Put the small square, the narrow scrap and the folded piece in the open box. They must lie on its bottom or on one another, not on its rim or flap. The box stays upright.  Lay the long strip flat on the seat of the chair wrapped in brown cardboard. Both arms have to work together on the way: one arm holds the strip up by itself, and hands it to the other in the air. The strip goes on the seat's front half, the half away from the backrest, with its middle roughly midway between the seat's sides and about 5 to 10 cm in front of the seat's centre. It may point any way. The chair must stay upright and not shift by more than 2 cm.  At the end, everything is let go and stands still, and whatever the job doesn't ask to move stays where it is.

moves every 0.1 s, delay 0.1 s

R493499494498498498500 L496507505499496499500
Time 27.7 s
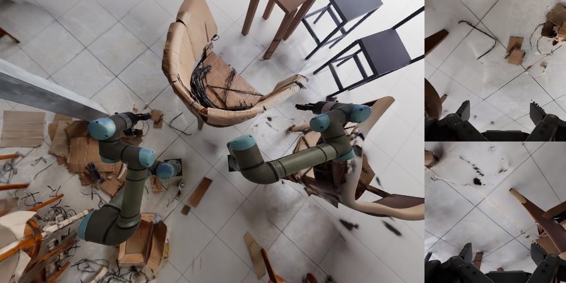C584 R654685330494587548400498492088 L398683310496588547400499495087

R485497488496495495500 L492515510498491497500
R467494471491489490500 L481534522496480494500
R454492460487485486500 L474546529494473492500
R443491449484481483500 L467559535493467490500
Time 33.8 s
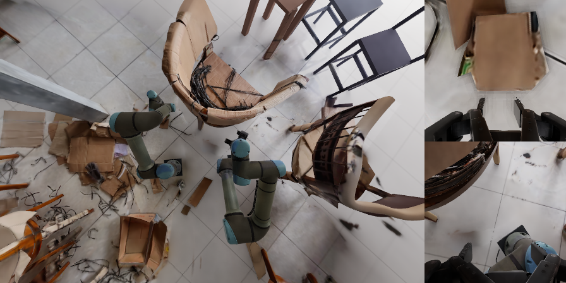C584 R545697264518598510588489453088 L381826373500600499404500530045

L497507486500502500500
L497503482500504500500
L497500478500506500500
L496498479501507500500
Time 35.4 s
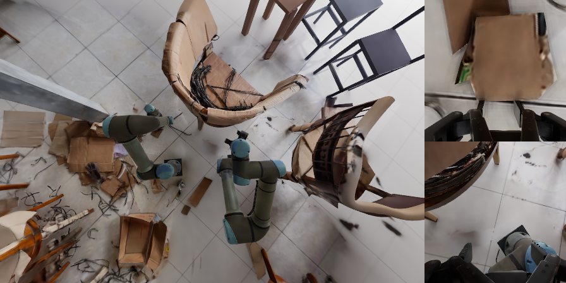C584 R545697264518598510588489453088 L375830342500600499423500564045

L494478499501495500528
L490476505500485500528
L480482511500467500526
L472490514500457500513
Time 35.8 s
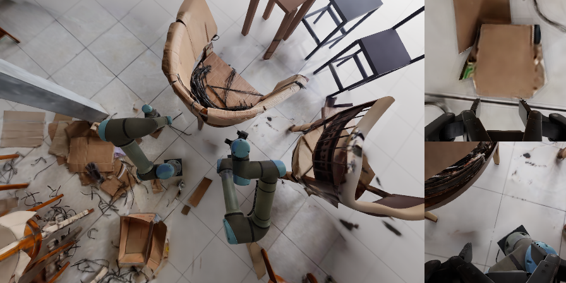C584 R545697264518598510588489453088 L373824341500600499417500556066

L466497513501449500500
L466499511500450500500
L473499508500460500500
L480499506500471500500
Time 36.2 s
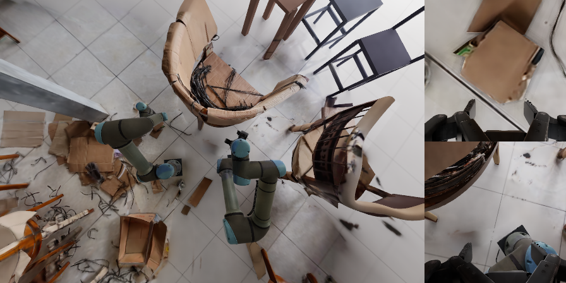C584 R545697264518598510588489453088 L363822345500600500400500507073

L491500502500486500500
L495500501500494500500
hold
hold
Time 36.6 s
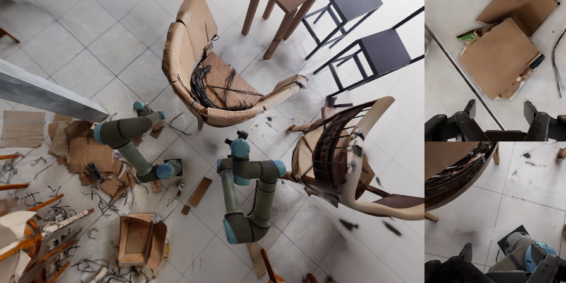C584 R545697264518598510588489453088 L358822347500600500402500482073

hold
R499500499500499500500 L499505499
R498501499500498500500 L499511499
R495502498501495500500 L500519498500499500500
R493503497501493500500 L500523497
R489504495501490501500 L501520495
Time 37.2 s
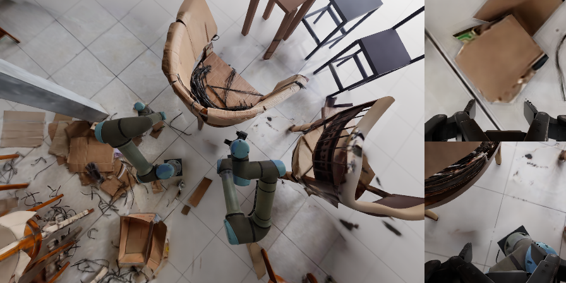C584 R544697263517598511589489456088 L358826347500600500402500481073

R488505495500488501500 L502516493
R484506494500484501500 L508508490500502500500
R482508494499482500500 L513504489500505500500
R479509494499480500500 L519500488500508500500
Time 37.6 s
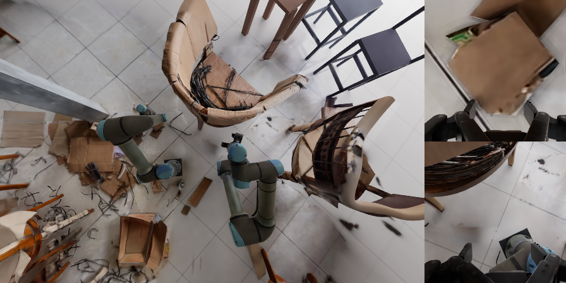C584 R539699262515598514595490472088 L359832344500600500402500482073

R478511495498480500500 L520498490500509500500
R477512496498479499500 L520498489500509500500
R476514497497479499500 L518498487500509500500
R475516498496478498500 L516498485501508500500
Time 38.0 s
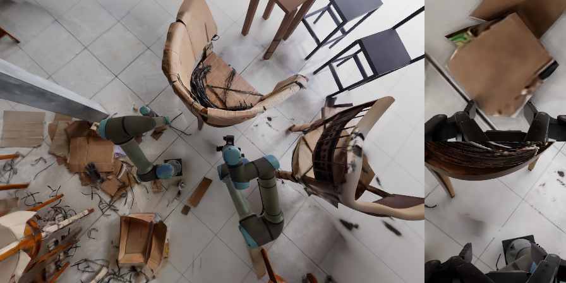C584 R531702260511598515599489497088 L366832339500600499400500493073

R475517499496478498500 L516498483500508500500
R473518499496478497500 L515498482500508500500
R473518500496478497500 L514498482500508500500
R472519500495478496500 L513498482501508500500
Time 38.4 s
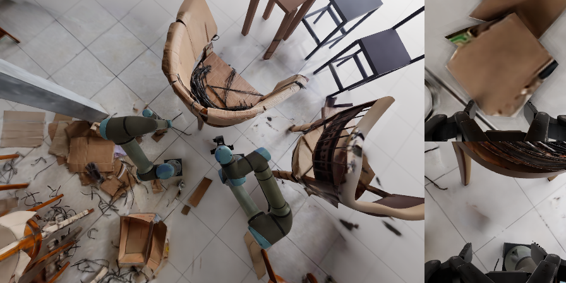C584 R522708260510599513596487525088 L372832333500600499400500503073

R472520500496478496500 L513499481501508500500
R471520500496479495500 L513499481500508500500
R471520500497480495500 L513499480500508500500
R471521500497481495500 L512498482500507500500
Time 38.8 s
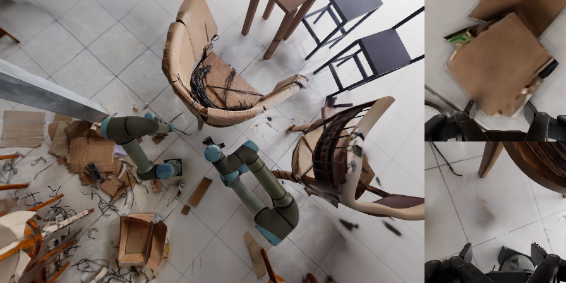C584 R512715260512599511585484550088 L376832325500600499401500512073

R471520499498481496500 L510498482501507500500
R472521499498481496500 L507491488501505500500
R472521499499482496500 L506483493501504500500
R472521499499483496500 L497476500500492500480
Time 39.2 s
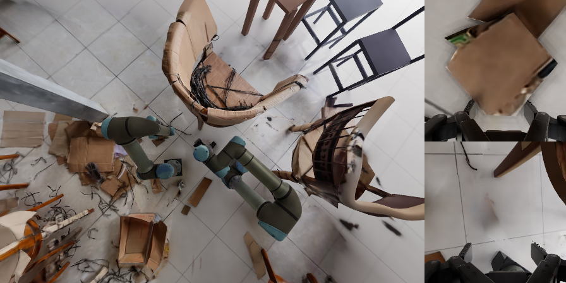C584 R503721259515598512572481567088 L379831320500600500402500519073

R473521498499484495500 L488476502500481500480
R476518498499485496500 L474481502500463500482
R479516499500487497500 L468488500500455500500
R484512499500490498500 L463492498500449500500
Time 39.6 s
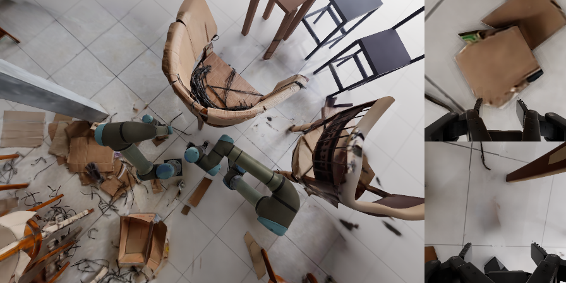C584 R492729259517597514554479582088 L374823319500600499400500491053

R487511499500492498500 L464492497500450500500
R491507499500495498500 L471493498501460500500
R493505500500497499500 L479495498501471500500
R497502500 L490497500501487500500
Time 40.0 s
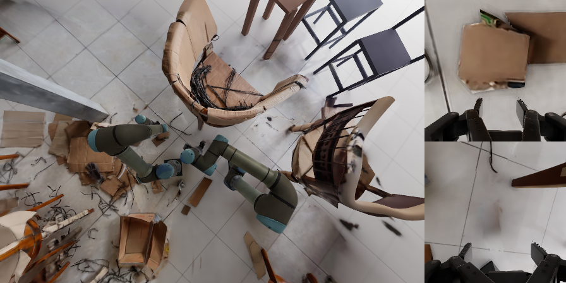C584 R487733258518597515545478586088 L362821318500600499421500439053

L495498501500495500500
L500498501
hold
hold
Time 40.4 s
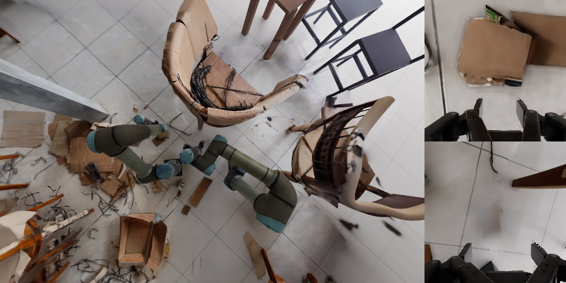C584 R487733258519597515545478587088 L361821318500600499426500433053

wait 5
R493506502500496499500 L500505499497499497500
R486511503500492499500 L501510499493498494500
R469526506499483497500 L502519498490497491500
R457535509498477496500 L503523496489497490500
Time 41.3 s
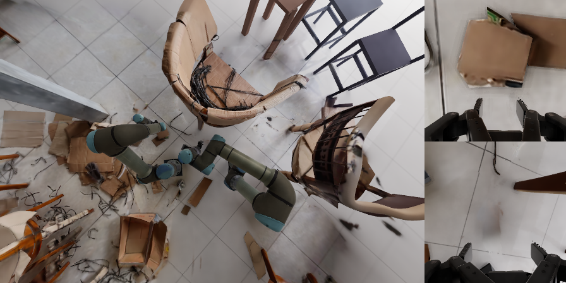C584 R483736259518597516539478589088 L361822318505600495427500432053

R447548512497472495500 L503521494493498493500
R445550514497472496500 L504516494497499497500
R444553516497473497500 L505510494
R444553517497474497500 L505507495
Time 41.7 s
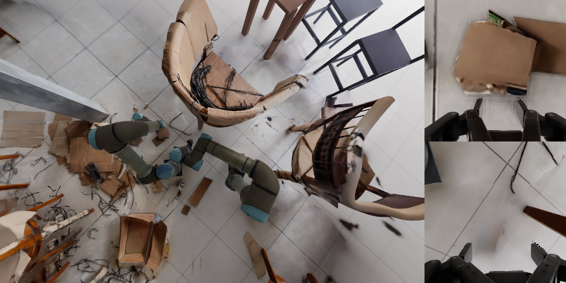C584 R465752263517597519506480598088 L362829316512598488428500430053

R446555519498476498500 L502503497
R447555520498477499500 L501502498
R448556521498477501500
R447556521498477501500
